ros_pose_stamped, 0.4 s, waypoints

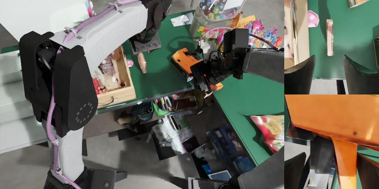R 404 -198 25, 41 26 -87, 54 -84 1, 87. L 458 60 135, 52 20 -83, 37 -93 0, 50. Camera 51 17 571, 45 6 -89, 8 -100 -3
right_pose: {position: {x: 0.4043, y: -0.1979, z: 0.0252}, orientation: {x: -0.928, y: -0.276, z: -0.242, w: 0.069}}
right_gripper: {position: 0.0868}
left_pose: {position: {x: 0.4577, y: 0.0605, z: 0.1348}, orientation: {x: -0.940, y: -0.182, z: -0.285, w: 0.052}}
left_gripper: {position: 0.0499}

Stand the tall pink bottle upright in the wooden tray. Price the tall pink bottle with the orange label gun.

right_pose: {position: {x: 0.4042, y: -0.1979, z: 0.0253}, orientation: {x: -0.928, y: -0.276, z: -0.241, w: 0.069}}
right_gripper: {position: 0.0870}
left_pose: {position: {x: 0.4604, y: 0.0629, z: 0.1296}, orientation: {x: -0.939, y: -0.183, z: -0.285, w: 0.064}}
left_gripper: {position: 0.0497}
